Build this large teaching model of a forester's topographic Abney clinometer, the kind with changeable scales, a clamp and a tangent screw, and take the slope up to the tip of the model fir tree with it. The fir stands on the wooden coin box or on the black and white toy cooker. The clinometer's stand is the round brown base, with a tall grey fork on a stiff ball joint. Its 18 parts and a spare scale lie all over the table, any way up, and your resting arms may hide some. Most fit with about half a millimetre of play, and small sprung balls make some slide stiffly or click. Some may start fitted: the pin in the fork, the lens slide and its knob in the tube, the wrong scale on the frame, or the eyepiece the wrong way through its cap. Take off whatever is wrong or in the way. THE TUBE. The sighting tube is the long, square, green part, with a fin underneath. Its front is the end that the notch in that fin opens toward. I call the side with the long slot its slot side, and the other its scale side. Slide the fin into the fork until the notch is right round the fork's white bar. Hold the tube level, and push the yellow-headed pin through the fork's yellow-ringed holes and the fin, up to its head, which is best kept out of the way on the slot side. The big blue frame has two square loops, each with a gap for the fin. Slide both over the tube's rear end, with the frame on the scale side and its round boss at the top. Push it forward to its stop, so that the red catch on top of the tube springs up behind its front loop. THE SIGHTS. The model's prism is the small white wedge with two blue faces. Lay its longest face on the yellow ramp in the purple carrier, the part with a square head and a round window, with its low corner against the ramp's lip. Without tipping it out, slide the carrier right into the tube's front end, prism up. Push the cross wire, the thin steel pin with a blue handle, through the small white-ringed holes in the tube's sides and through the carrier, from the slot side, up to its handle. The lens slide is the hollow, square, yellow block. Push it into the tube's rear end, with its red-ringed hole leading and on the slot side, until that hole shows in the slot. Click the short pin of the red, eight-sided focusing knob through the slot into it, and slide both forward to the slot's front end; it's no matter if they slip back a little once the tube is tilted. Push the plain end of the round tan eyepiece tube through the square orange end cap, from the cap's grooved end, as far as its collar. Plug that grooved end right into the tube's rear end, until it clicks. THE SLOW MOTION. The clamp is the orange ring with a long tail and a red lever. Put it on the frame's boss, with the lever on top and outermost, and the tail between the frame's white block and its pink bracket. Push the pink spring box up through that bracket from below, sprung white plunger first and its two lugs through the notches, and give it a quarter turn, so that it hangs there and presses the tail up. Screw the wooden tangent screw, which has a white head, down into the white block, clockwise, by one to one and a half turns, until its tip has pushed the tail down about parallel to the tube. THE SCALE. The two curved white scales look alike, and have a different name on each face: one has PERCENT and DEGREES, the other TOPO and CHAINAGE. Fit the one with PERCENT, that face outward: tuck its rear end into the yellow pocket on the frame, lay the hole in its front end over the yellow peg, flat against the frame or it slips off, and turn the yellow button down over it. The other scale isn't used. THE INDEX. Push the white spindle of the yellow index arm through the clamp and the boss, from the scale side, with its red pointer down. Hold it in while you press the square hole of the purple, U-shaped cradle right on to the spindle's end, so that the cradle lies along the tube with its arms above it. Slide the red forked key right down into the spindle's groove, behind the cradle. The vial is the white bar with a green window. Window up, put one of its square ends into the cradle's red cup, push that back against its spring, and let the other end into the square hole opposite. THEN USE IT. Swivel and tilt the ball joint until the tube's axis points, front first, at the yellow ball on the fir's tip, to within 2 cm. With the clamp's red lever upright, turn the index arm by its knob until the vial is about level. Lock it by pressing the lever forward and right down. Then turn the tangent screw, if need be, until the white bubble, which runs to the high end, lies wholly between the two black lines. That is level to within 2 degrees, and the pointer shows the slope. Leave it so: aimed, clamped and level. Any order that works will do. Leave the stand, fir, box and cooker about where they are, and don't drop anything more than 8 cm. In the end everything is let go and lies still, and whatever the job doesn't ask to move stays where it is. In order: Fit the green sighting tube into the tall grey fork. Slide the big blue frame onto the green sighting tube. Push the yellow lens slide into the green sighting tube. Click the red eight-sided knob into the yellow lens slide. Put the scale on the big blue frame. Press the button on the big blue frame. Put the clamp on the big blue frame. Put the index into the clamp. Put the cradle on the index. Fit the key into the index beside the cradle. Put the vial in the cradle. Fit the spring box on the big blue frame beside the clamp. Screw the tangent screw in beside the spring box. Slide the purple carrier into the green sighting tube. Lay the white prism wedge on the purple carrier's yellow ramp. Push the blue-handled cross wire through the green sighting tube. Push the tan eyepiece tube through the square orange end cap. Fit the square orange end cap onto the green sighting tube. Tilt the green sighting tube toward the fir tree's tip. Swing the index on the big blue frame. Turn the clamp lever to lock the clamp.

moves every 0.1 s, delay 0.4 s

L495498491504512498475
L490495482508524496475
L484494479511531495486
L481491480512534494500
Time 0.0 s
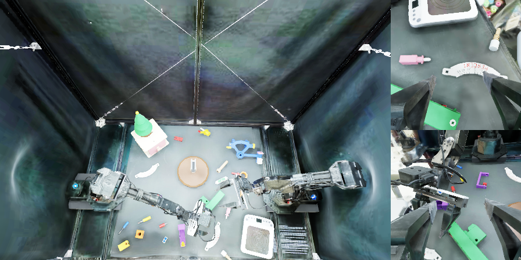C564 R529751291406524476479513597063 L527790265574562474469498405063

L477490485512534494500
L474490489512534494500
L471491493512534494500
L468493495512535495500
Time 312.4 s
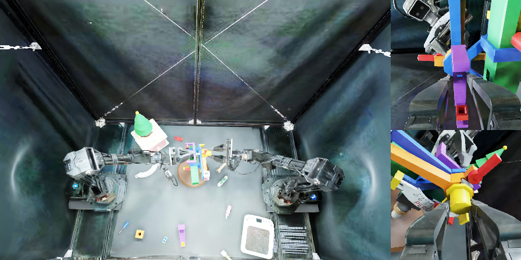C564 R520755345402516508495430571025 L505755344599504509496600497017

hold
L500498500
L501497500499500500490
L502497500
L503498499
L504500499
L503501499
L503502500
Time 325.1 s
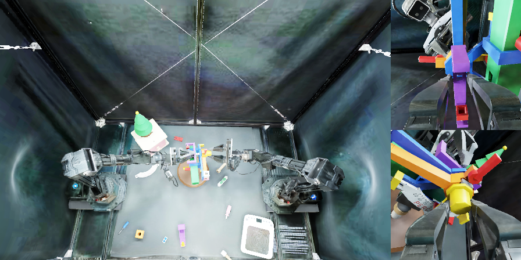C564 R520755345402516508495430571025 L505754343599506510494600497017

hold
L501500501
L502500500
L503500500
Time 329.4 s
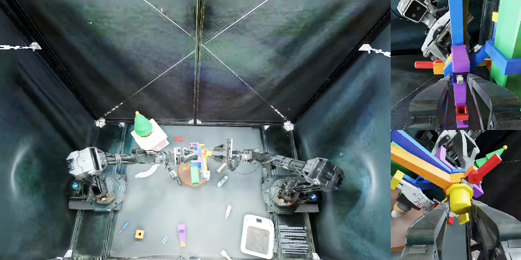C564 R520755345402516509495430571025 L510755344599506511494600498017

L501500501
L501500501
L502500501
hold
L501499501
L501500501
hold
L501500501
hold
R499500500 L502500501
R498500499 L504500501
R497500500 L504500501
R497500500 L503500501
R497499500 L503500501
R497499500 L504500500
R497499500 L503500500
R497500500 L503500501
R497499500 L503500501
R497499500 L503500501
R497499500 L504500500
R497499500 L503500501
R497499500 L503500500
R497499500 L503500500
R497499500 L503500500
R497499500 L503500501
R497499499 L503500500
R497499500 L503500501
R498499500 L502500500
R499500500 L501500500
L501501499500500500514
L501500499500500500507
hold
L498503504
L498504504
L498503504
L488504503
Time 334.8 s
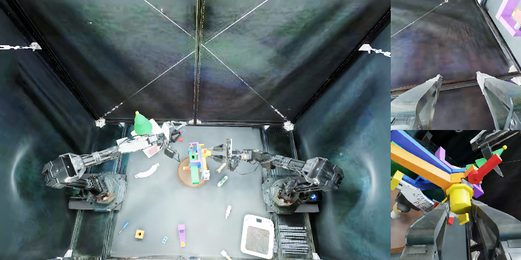C564 R520755346402516509495430571025 L490739377580532551481594472046

L504560522471485519500
L504564515471487520500
L503564510471487521500
L499563503471487521500
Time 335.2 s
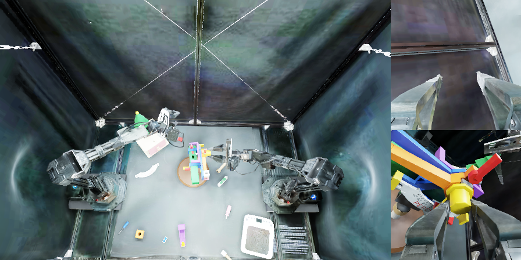C564 R520755346402516509495430571025 L484749390557561555475576440046

L497560498472488521500
L494551494475489520500
L492544492477490518500
L492533492481492515500
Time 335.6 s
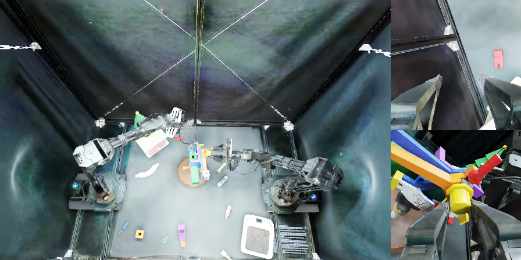C564 R520755346402516509495430571025 L487773392531589534470543415046

L491525494484494513500
L492512499491496507500
L493503502496497503500
L495496505
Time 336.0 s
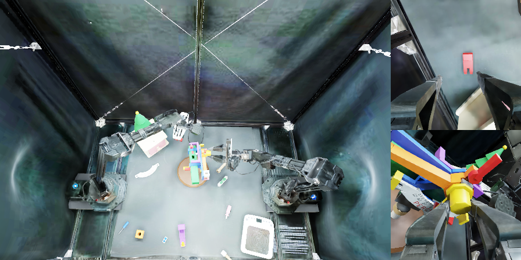C564 R520755346402516509495430571025 L487791388506600508473509404046

L495495506
L494495507
L494495506
L495495505
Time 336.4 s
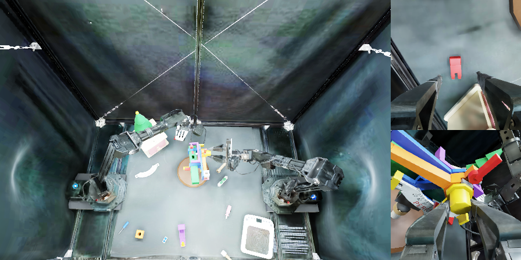C564 R520755346402516509495430571025 L486795386500600500475500403046

L498496503
L499496501
L500496501
L501496500
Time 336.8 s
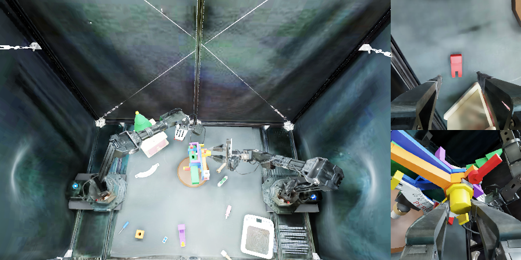C564 R520755346402516509495430571025 L485795387499600499476499403046

L500496501
L500497500
L500497500
L500497501
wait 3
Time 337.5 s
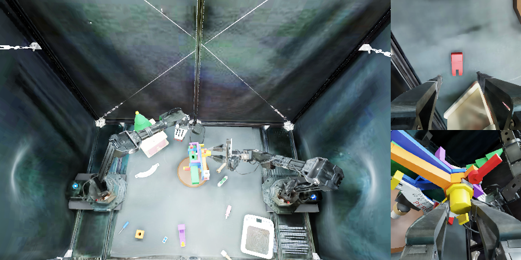C564 R520755346402516509495430571025 L485795387499600499476499403046

L499506500500500500494
L499511501500500499494
L499513501
L497514499
L496514497
L495516497
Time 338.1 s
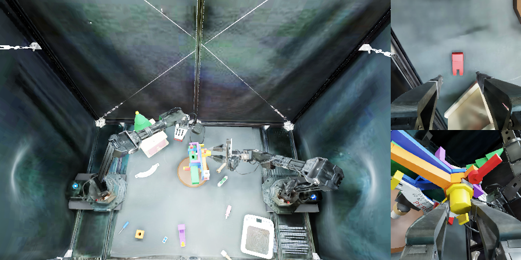C564 R520755346402516509495430571025 L486795388501600501476501403041

L495518496
L495519496498501501500
L495517497
L495514497498501502500
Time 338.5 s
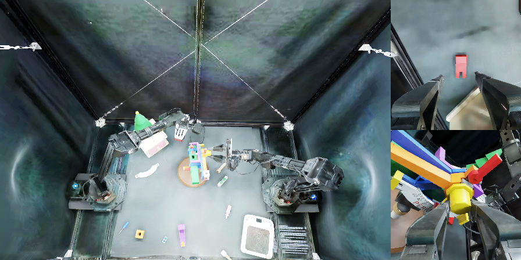C564 R520755346402516509495430571025 L486796388502600501477502403041

L495512496498501502500
L495511496498501502500
L495511496498501502500
L496511496498501502500
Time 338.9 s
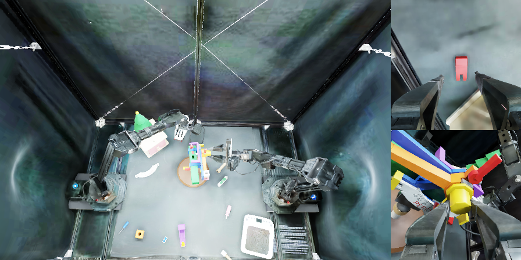C564 R520755345402516509495430571025 L485798389503600502477502403041

L497509498
L498507498
L498506499
L499504499
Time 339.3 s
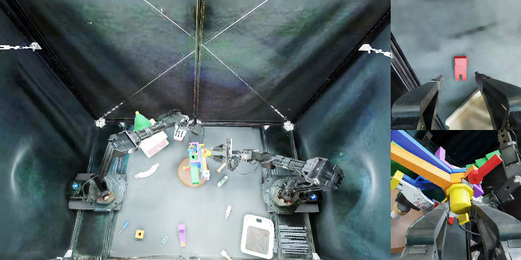C564 R520755345402516509495430571025 L485799388503600501476502403041

L499503499
hold
hold
hold
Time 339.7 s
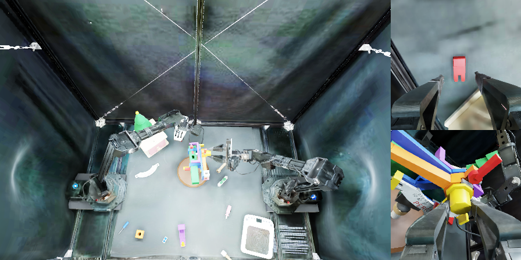C564 R520755345402516509495430571025 L484801388502600500476501403041

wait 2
L501508499
L501516499499501499500
L500515499
L501513500
L500512501
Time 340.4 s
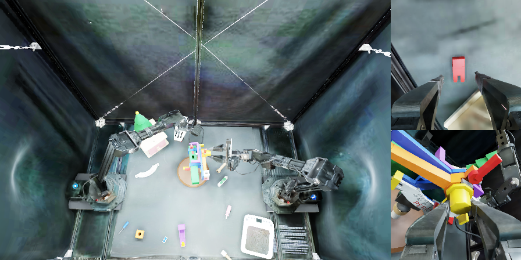C564 R520755345402516509495430571025 L484802388502600500476501403041

L500513500
L500508500
L500506501
L500506500
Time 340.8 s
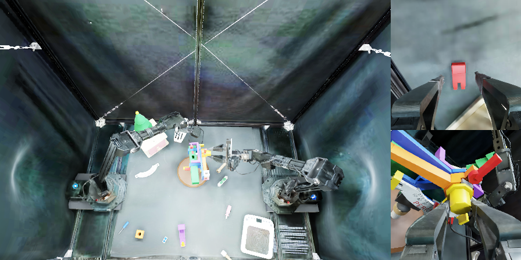C564 R520755345402516509495430571025 L484807387502600499475500403041

L500508500
L500506500
L500506500
L500507500
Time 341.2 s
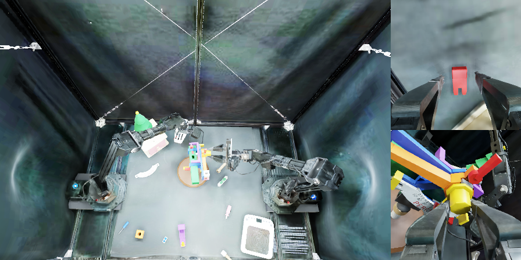C564 R520755345402516509495430571025 L485810387502600499475500403041

L500505500
L500502500
hold
hold
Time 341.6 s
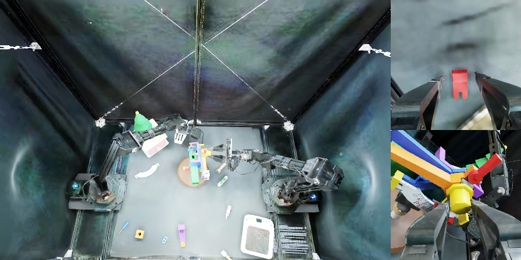C564 R520755345402516509495430571025 L485812387502600499475500403041

L500501500500499500492
L500501500500499500492
L500500500
hold
hold
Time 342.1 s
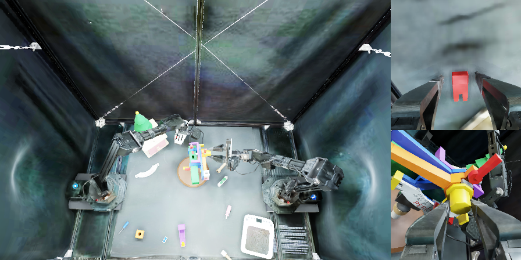C564 R520755345402516509495430571025 L485813387502600499475500403037

hold
L500501500500500500487
L500500500500500500487
L500501500500500500492
hold
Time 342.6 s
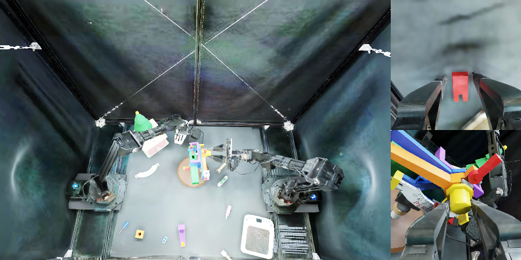C564 R520755345402516509495430571025 L485813387502600499476500403033

hold
hold
L500500500500500500479
L500500500500500500479
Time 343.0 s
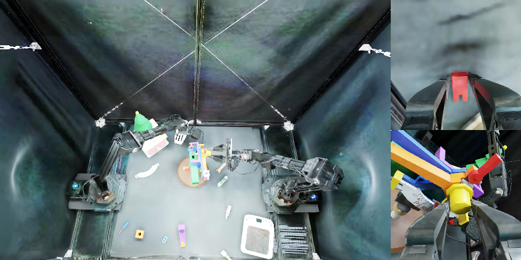C564 R520755345402516509495430571025 L485813387502600499476500403022

L500500500500500500480
L500500500500500500480
L500499500500500500480
hold
hold
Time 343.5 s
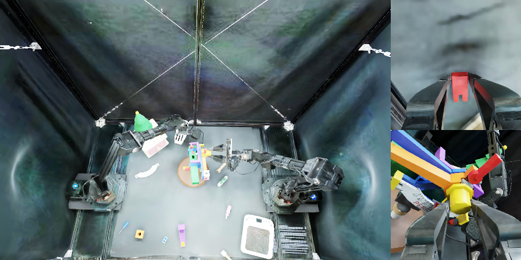C564 R520755345402516509495430571025 L485813387502600499476500403021

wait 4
L500491500
L500483499
L502471501502499498490
L505460503505498496490
L506446504511496491490
L505439503514495488490
L504432498517494484490
L504429493518494482490
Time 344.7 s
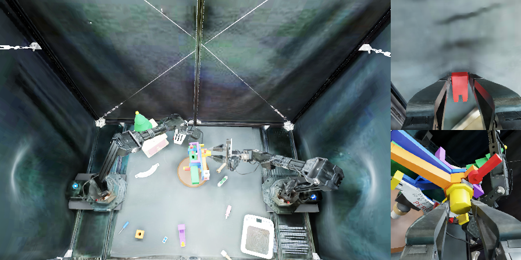C564 R520755345402516509495430571025 L484808387502600499478499403021

L502427488518495480490
L499429486518495479490
L496431484517495477490
L495432483517495476490
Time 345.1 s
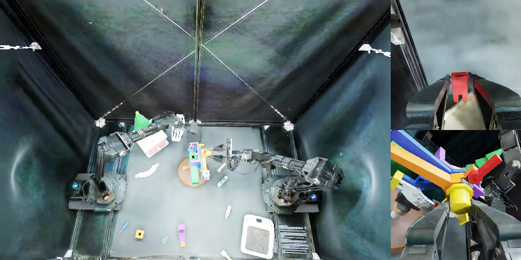C564 R520755345402516509495430571025 L483788388516597517489519402021

L512442489516494471490
L528453496515494467490
L540460494512498464490
L544460489509501463490
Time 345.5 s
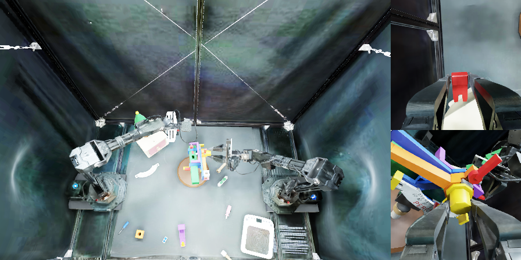C564 R520755345402516509495430571025 L481764384538584538506539408021

L544457477505506462490
L543457467503511463490
L538458456499515464490
L533460449496517466490
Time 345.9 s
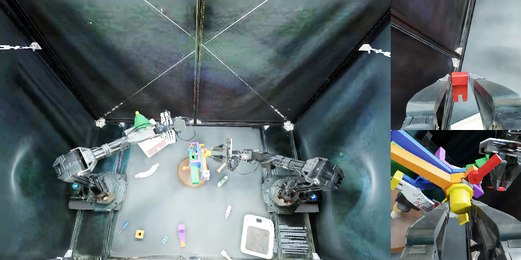C564 R520755345402516509495430571025 L491749383564556553532543416021

L526463442495521470490
L521467439494523473490
L513474442493522479490
L508481446493521483490
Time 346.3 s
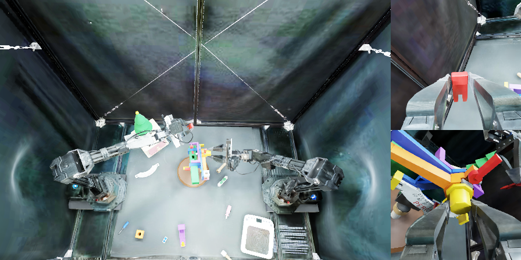C564 R520755345402516509495430571025 L504736371588522543538524411021

L505498460494515491490
L504514472495511497490
L503528484495506503490
L504537490495504507490
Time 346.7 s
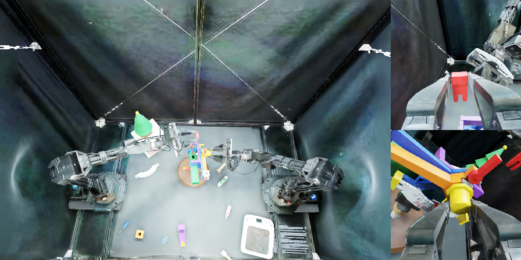C564 R520755345402516509495430571025 L509726352598498519519506402021

L504537494496502507490
L503536495498502505490
L503522495499501503490
L503512496
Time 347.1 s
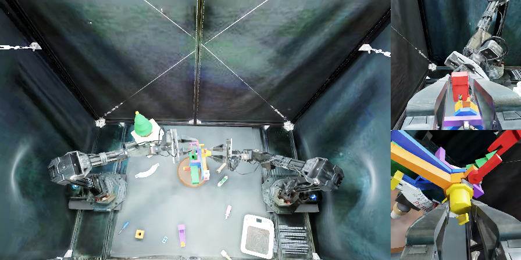C564 R520755345402516509495430571025 L509732347599499512512500401021

L504507496
L504506495
L504506495
L504506495
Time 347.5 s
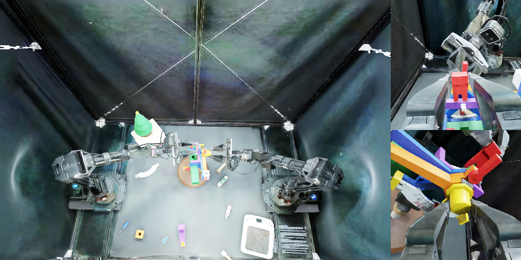C564 R520755345402516509495430571025 L508739346599503512512498401021

L503504496
L502501498
hold
hold
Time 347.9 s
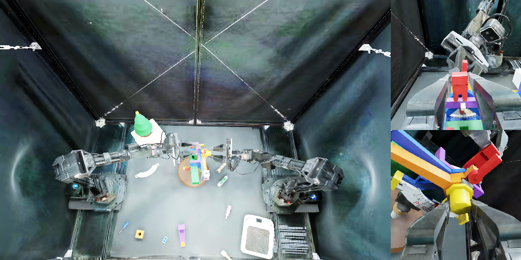C564 R520755345402516509495430571025 L509741346599504511511498401021

hold
hold
L500499500
L499501499501501500490
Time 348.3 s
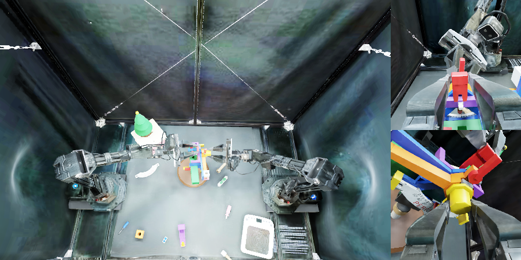C564 R520755345402516509495430571025 L509741345599504511511498401021

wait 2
L498501501
L498502502
L499502502
L499500502
hold
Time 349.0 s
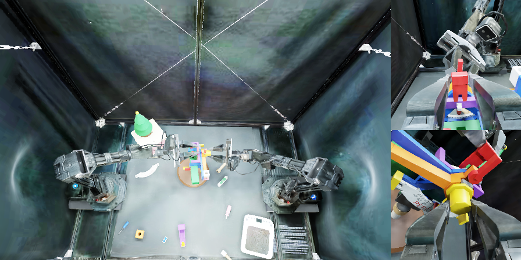C564 R520755345402516509495430571025 L509741344599504509509499400021

hold
hold
hold
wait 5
L499500500
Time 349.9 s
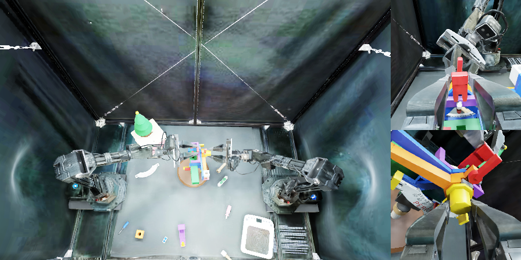C564 R520755345402516509495430571025 L509741345599504509509499400021

hold
L499502500
L500503500
L500504500
L501504500
L500507500
L501507500
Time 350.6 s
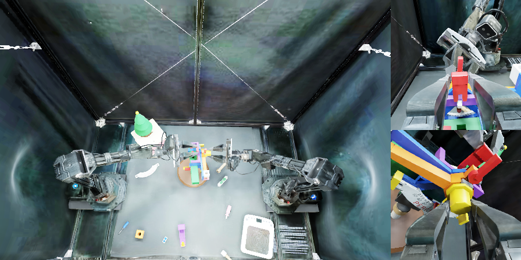C564 R520755345402516509495430571025 L509742345599504509510499400021

L501507500
L500508500
L500507500
L500506500
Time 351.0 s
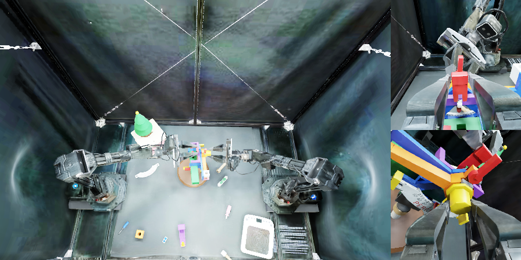C564 R520755345402516509495430571025 L509742345599504510510499400021

L501506500
L501506500
L501505500
L501505500
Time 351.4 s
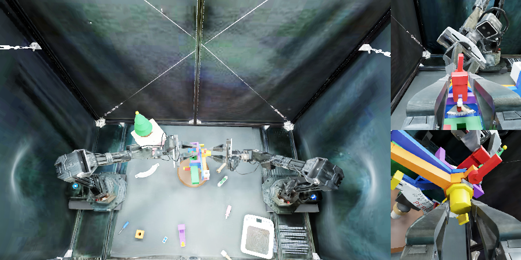C564 R520755345402516509495430571025 L509743345599503510510499400021

L500505500
L500504500
L500504500
L500503500
hold
